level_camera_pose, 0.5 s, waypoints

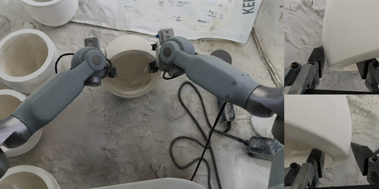R 57 1080 475, -14 96 24, 98 9 19, 42. L -129 1080 451, 6 96 27, 99 -9 10, 40. Camera 1201, 0 94 33, 100 0 0
R514770369486596524598509519042 L468770363506596527599491510040

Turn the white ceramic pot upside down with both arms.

R516770370488596524598508519042 L467770363505596527599492510040
